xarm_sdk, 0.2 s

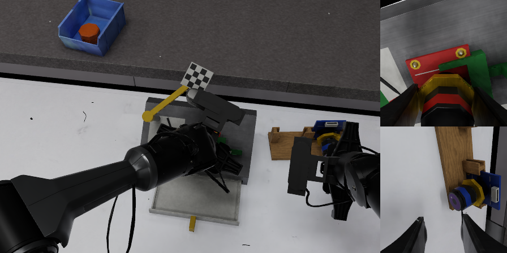R 429 -233 112, 58 1 -82, 82 2 58, 31. L 442 5 91, 57 1 -82, -27 -95 -19, 46. Camera 18 -46 758, 57 10 -81, 18 -98 0
right.set_servo_cartesian([428.6, -233.1, 112.2, 144.9, 0.0, 91.2])
right.set_gripper_position(262)
left.set_servo_cartesian([441.6, 5.1, 91.1, -167.1, -32.2, -22.6])
left.set_gripper_position(394)

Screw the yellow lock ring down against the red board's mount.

right.set_servo_cartesian([428.6, -233.1, 112.2, 144.8, 0.0, 91.2])
right.set_gripper_position(253)
left.set_servo_cartesian([440.5, 5.9, 90.0, -162.3, -30.6, -30.7])
left.set_gripper_position(303)
